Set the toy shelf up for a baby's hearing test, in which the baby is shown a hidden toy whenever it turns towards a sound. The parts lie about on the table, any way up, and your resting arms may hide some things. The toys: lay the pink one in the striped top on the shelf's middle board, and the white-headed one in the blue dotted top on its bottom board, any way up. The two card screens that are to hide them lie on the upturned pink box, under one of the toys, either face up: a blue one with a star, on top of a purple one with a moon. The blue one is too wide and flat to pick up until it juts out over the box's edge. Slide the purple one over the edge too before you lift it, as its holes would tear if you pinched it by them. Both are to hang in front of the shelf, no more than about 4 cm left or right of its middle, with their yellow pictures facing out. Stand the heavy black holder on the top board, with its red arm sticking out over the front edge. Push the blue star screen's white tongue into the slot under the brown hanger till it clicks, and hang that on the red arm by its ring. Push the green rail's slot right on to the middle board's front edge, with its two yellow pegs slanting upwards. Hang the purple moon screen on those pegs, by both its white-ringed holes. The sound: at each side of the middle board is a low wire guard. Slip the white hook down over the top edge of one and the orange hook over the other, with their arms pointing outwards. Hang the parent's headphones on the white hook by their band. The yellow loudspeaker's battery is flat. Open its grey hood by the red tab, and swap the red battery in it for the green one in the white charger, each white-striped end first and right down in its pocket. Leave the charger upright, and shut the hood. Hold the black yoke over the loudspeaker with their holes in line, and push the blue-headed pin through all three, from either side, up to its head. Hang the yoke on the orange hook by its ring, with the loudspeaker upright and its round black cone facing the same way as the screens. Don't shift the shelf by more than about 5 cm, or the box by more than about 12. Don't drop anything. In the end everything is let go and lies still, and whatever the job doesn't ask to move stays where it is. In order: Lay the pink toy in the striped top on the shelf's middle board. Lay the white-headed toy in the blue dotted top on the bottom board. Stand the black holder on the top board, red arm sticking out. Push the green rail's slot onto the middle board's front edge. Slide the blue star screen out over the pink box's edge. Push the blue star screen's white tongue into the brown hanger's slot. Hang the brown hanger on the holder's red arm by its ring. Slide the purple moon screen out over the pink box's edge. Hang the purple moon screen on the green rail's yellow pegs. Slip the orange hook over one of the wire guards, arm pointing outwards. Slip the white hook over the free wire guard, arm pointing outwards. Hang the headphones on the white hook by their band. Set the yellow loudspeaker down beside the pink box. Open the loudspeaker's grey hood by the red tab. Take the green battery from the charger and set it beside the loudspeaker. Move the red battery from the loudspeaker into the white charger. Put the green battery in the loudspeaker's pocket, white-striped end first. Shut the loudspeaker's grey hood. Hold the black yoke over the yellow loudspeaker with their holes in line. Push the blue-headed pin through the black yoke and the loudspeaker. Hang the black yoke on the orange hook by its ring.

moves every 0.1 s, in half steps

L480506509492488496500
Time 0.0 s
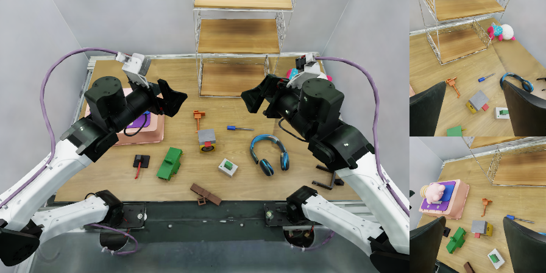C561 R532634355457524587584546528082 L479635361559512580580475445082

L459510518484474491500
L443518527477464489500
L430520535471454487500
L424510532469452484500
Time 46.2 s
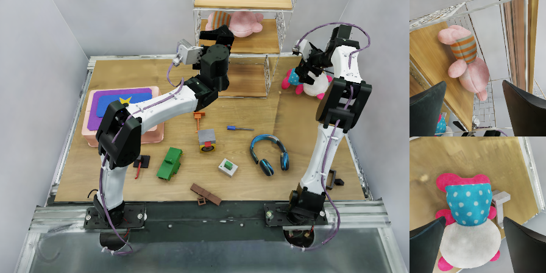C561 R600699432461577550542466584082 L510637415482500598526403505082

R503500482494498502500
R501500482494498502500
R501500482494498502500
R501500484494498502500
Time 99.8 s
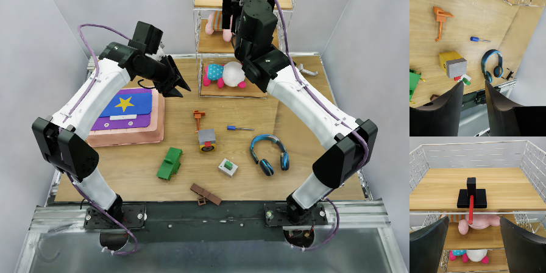C561 R526607408506493600600500494072 L483659379544580541580444523030

R481514439498494496500
R477526439498488496500
R475538443496486494500
R469544446498480494500
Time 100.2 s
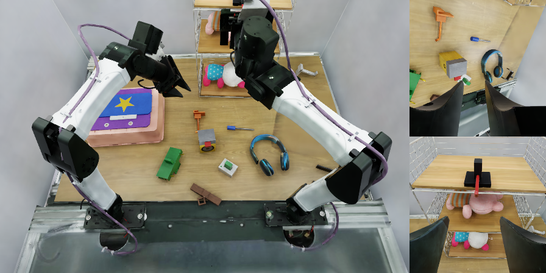C561 R523611397501496600600498499072 L483659379544580541580444523030

R462548450498478494500
R458560450498472494500
R460538468502476496500
R458534466504474498500
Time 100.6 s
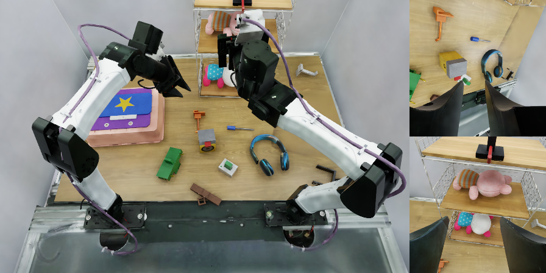C561 R521621389491501600599494509072 L483659379544580541580444523030

R458532462504474500500
R452548448502470498500
R458530460502476500500
R460528460504476502460
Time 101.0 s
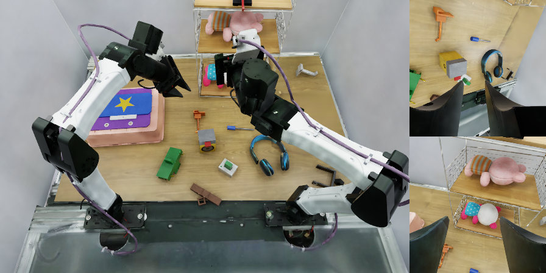C561 R517629382481503598598492519067 L483659379544580541580444523030

R460532460504474502460
R454552448500470500468
R460534460502476502495
R460528460502476502500
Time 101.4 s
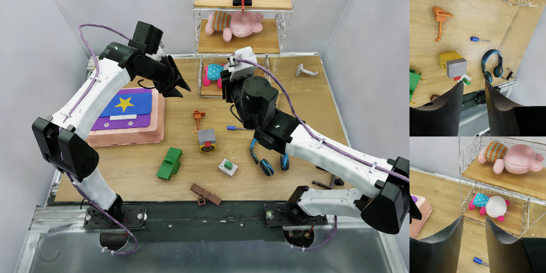C561 R514637374471506596595490529030 L483659379544580541580444523030

R458532456502474504500
R457550444500470502500
R462534458500476504500
R460532458500476504500
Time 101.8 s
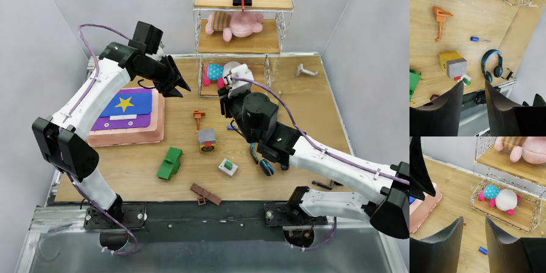C561 R511645366461509592591488540030 L483659379544580541580444523030

R458534456500476504500
R453554444498472504500
R460538456498478504500
R460534458498478506500
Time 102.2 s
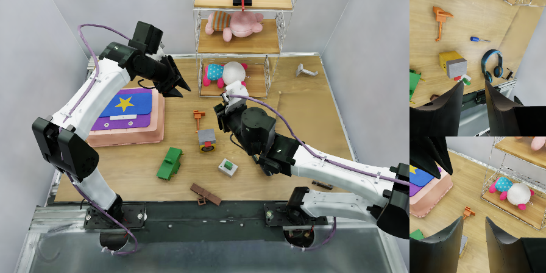C561 R507653359453513587586487549030 L483659379544580541580444523030

R458532456498476508500
R455550444496472506500
R462538458498476506500
R458538462496476506500
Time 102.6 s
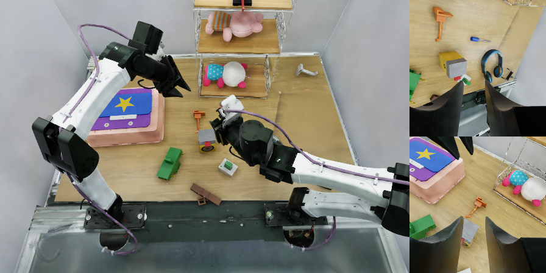C561 R504662352444517581580487558030 L483659379544580541580444523030

R456540462494476504500
R448554453492472502500
R452550458492476502500
R450554458492474504500
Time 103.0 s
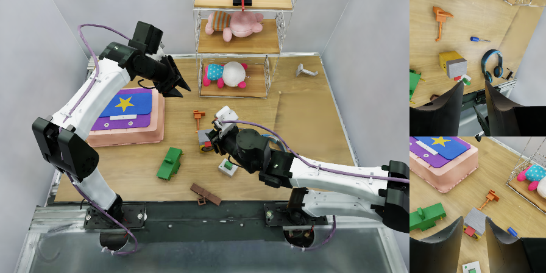C561 R501669345437522574574487566030 L483659379544580541580444523030

R446556453492472504500
R441564447492468506500
R448546457494474506500
R444542461494472508500
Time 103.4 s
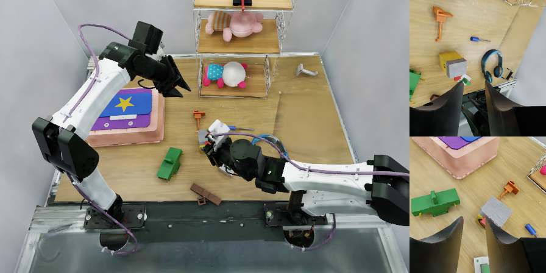C561 R496680339429528565565488575030 L483659379544580541580444523030

R438538463492470508500
R430548459490466508500
R420556464488462505500
R419550472490462508500
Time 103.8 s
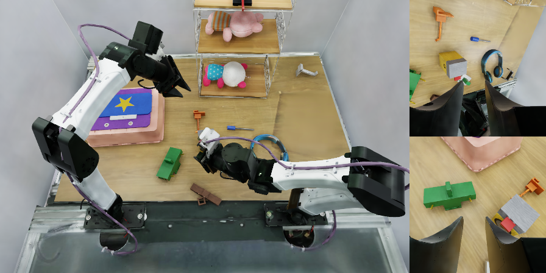C561 R489690334422534553554491584030 L483659379544580541580444523030

R421534480491466512500
R429512487493470514500
R436492497497476516500
R438480505499480518500
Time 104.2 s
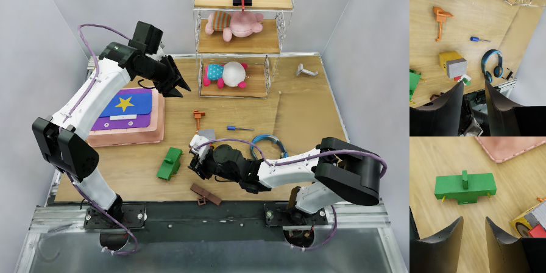C561 R483698331418539541543496590030 L483659379544580541580444523030

R439478509499482518500
R445482509501484516500
R454482508501486514500
R456482508501488512500
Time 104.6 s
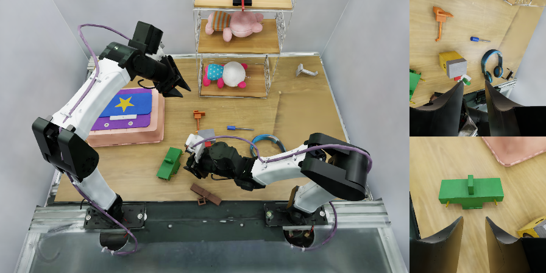C561 R480700331415539535538499593030 L483659379544580541580444523030

R455480510501488512500
R455484512503488512500
R461484512503490512500
R465482510504492510500
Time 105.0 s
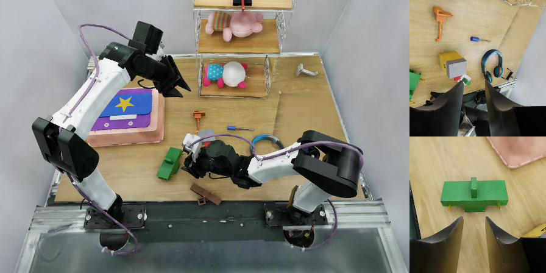C561 R478701331414540532535501594030 L483659379544580541580444523030

R469476511505494512500
R469472511505494512500
R473476511506496510500
R473478511506496510500
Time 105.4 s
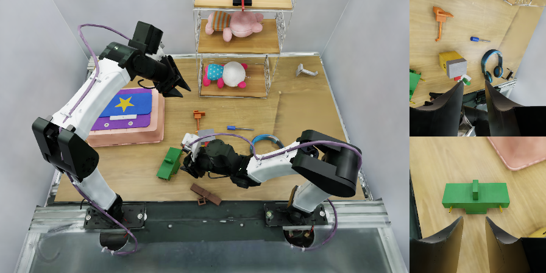C561 R477701331413539531534501594030 L483659379544580541580444523030

R477480511506496510500
R484486507506498506500
R492492504
R496494500
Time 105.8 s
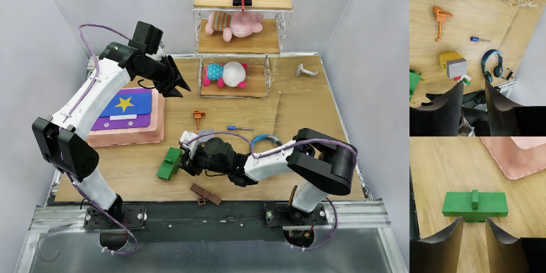C561 R474698332411535531533501594030 L483659379544580541580444523030

hold
hold
R502502498
R502504498
R502504500
R504504500
R504504502
R504504502
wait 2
R492510502
R480518503
R472524507498502498500
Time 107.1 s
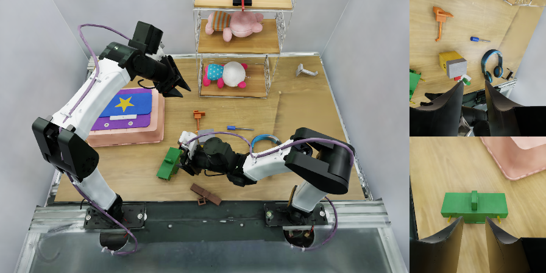C561 R473700333412536531533500594030 L483659379544580541580444523030

R463522510
R461512510500502502500
R461504510
R470498507
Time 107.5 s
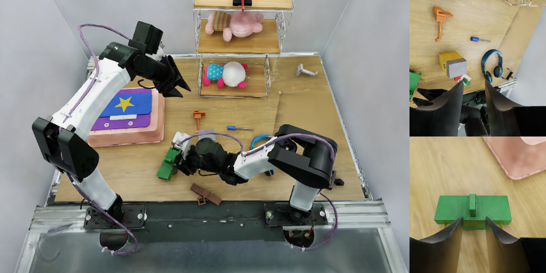C561 R469704335413538531534500594030 L483659379544580541580444523030

R474500505
R476500503
R474502503
R474502503
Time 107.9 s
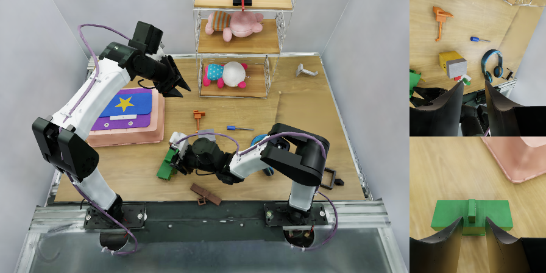C561 R467706336413538532534500594030 L483659379544580541580444523030

R474502503
R476500503
R478498503
R482496499
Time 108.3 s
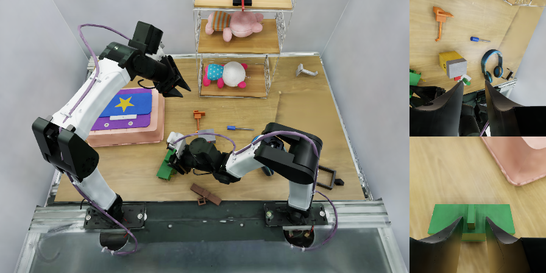C561 R464707337413538532534500594030 L483659379544580541580444523030

R486496497
R490494496
R490494496
R490494496
R490494496
R492494498
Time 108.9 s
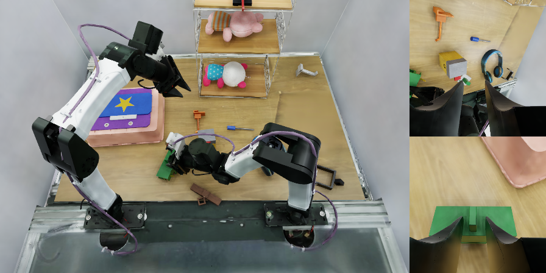C561 R463707336413537531534499594030 L483659379544580541580444523030

R494496500
R496498502
R498498500
hold
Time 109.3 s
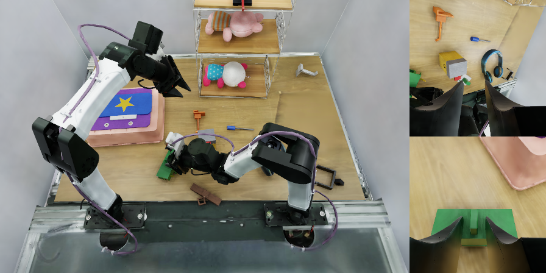C561 R463706336412536531534500594030 L483659379544580541580444523030

hold
R502502500500500500470
R502500500500500500470
R502500500500500498481
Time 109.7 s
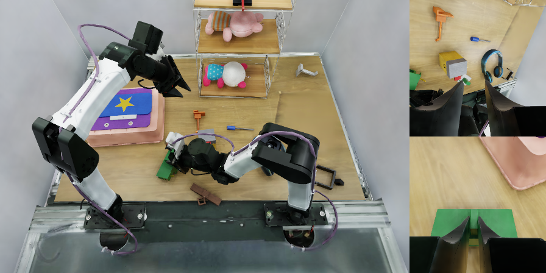C561 R463706336412536532534500594009 L483659379544580541580444523030

R502500500500500498492
R502502500500500498491
R502502500500500498491
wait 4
R502464500502500502491
R500426500502500504491
R508388502
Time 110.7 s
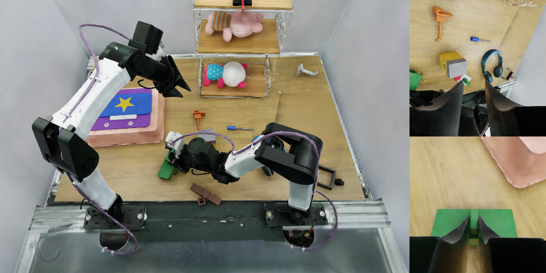C561 R463704336413538531534500594010 L483659379544580541580444523030

R512354509504500506491
R535350524504506506491
R562370535502510502491
R586412548502526498491
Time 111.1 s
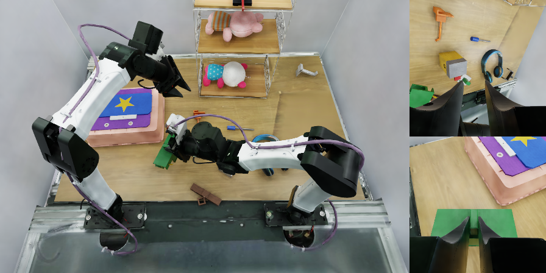C561 R467681339412531535537500593010 L483659379544580541580444523030

R595438555502538496491
R588452550504544496491
R588460552504546498491
R581468554504544500491
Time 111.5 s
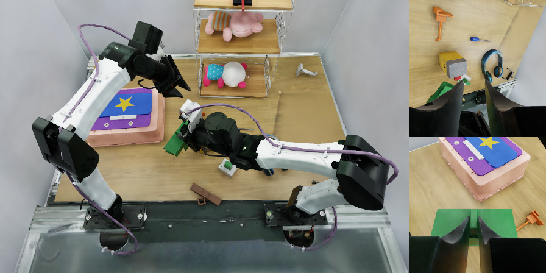C561 R476672344418530549551497586010 L483659379544580541580444523030

R581468558504542502491
R581466560504542504491
R581464558504540504491
R583462562504542504491
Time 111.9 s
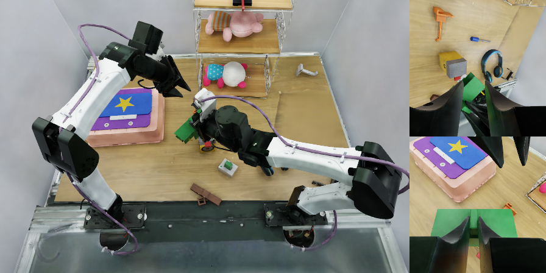C561 R488666354430528566568495573010 L483659379544580541580444523030

R583462564506542504491
R581460566506542506491
R579454570508540508491
R577448572508540508491
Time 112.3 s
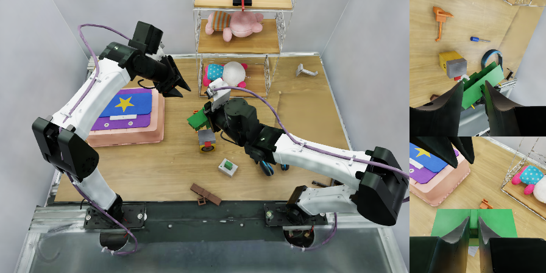C561 R499664363444528578580493559010 L483659379544580541580444523030

R575442574510540510491
R572446576510540510491
R570456580510540508491
R566466581508538506491
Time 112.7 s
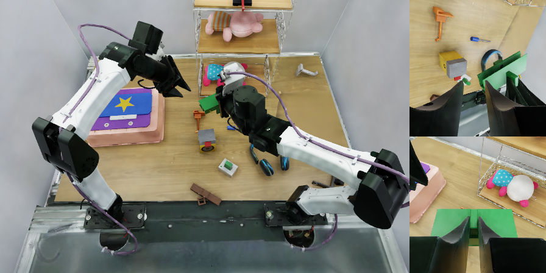C561 R509657374460523588590493543010 L483659379544580541580444523030

R562470585508540506491
R556470587510538508491
R554464585511538511491
R552458589515540513491
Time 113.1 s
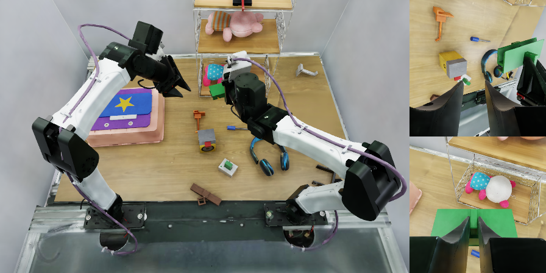C561 R517657386476523594596492526010 L483659379544580541580444523030

R546454590517540513491
R538456584517536513491
R531462568515530513491
R527466555515526513491
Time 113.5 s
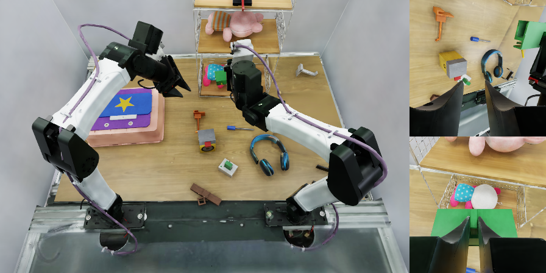C561 R521655397490520598599493511010 L483659379544580541580444523030

R524466549515522511491
R520468547515520511491
R518470543513518511491
R516472537511516511491
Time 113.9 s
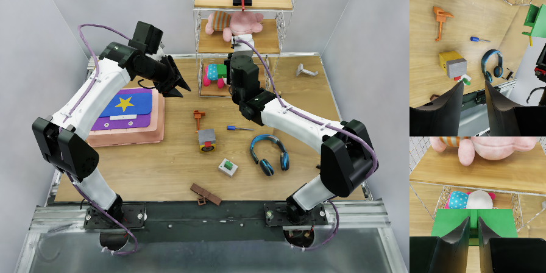C561 R523653403498517599600494504010 L483659379544580541580444523030

R516472533511516511491
R516474533512514509491
R516476533512514509491
R515480531512512509491
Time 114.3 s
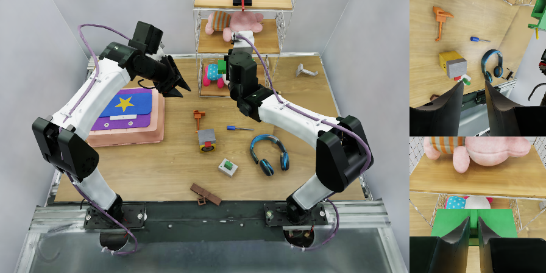C561 R524652406502516599600494499010 L483659379544580541580444523030

R513480525510510508491
R511478519510508508491
R509478514510506508491
R509478514510506508491
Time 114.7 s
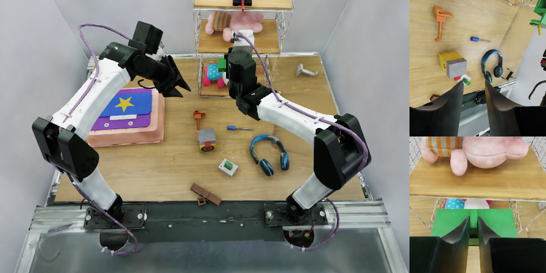C561 R524652407504515599600495497010 L483659379544580541580444523030

R509482512508506506491
R509482512508506506491
R507484512508504506491
R506488508506502504491
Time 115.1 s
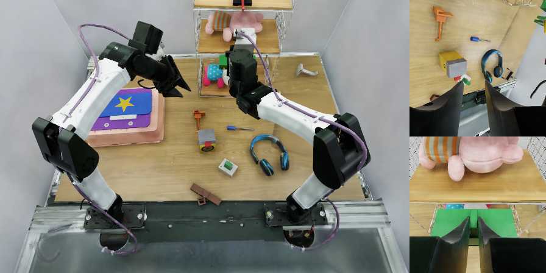C561 R525650408506512599600497495010 L483659379544580541580444523030

R502494504
hold
hold
R498504500
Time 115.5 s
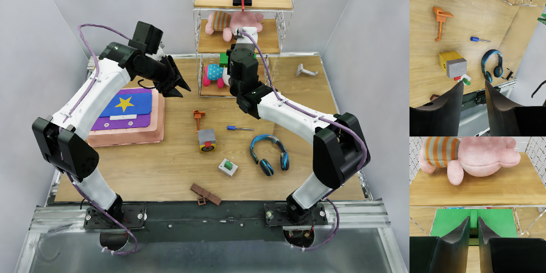C561 R526649409506511599600498494010 L483659379544580541580444523030

R498504498
R498504498
R498504498
R498504498
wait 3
R498504504
R498506510
R499506514
R499506518
R501498514
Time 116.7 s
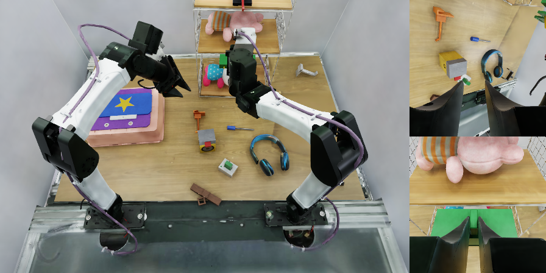C561 R526651410506512599600497494010 L483659379544580541580444523030

R502492510
R500490506
R500490504
R500490504
R500492504
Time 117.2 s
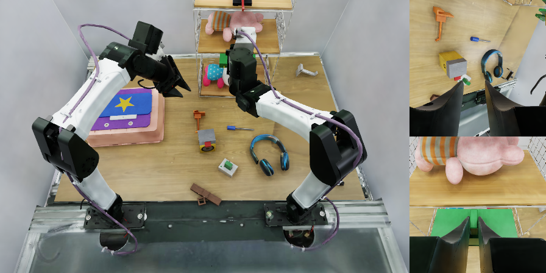C561 R526651411506512599600498494010 L483659379544580541580444523030

R500494504
R500496502
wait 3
R502500504
R502500508498498502491
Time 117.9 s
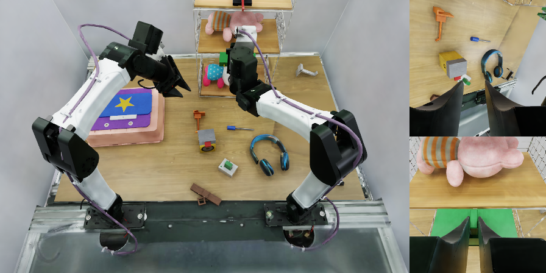C561 R526650411506511599600498494010 L483659379544580541580444523030

R503500512
R503500514
R501504512
R499508512
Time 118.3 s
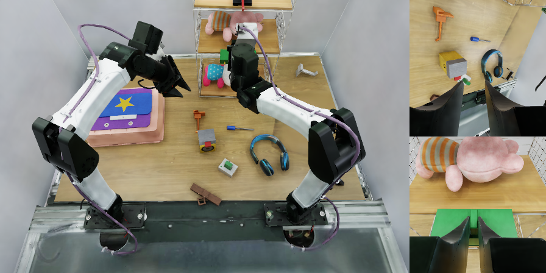C561 R526649413505511599600499495010 L483659379544580541580444523030

R500506508
R500504504
hold
hold
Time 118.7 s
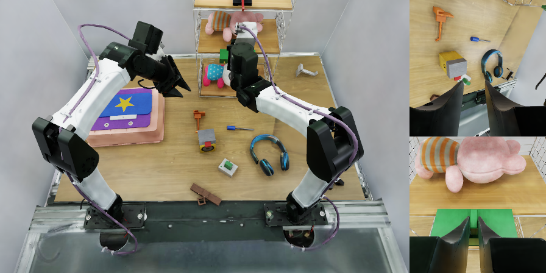C561 R526650415505511599600499495010 L483659379544580541580444523030

hold
hold
hold
hold
hold
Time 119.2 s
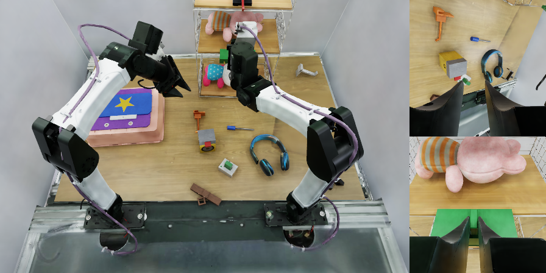C561 R526650415505512599600499495010 L483659379544580541580444523030

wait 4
R502502506
R501502514
R503502518
R503502524
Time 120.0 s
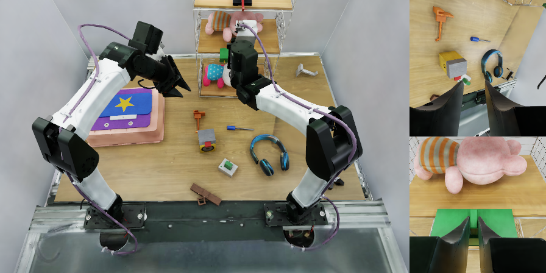C561 R526650416505513599600499495010 L483659379544580541580444523030

R503502520
R501502520
R501502520
R499502518
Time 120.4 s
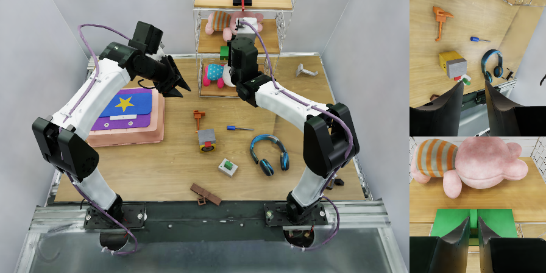C561 R526650419505513599600499495010 L483659379544580541580444523030

R499502514
R500502508
R500502506
R500502504
R500502504
R500502504
R500502504
R500502504
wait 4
